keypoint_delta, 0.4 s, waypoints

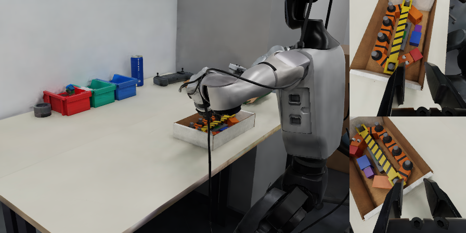R 200 397 1239, -70 68 -21, -29 0 96, 33. L 119 387 1022, 34 71 62, 88 -1 -48, 29. Camera 478, 0 35 94, 100 0 0

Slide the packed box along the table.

R527493516461490569509491584 L545508540510509473527508482
